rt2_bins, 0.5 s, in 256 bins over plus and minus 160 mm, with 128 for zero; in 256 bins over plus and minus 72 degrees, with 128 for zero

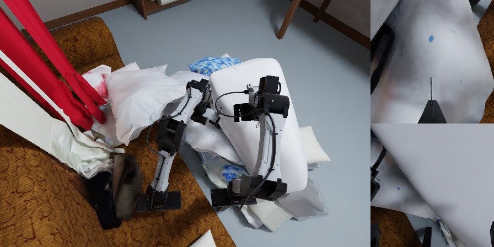R 271 -225 295, 44 1 -90, -1 -100 -2, 98. L 347 -65 112, -18 -23 -96, -84 54 2, 0. Camera -146 49 975, 50 -2 -87, -6 -100 -1

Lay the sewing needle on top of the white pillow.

0 128 128 128 128 128 128 0 128 128 126 128 128 127 255
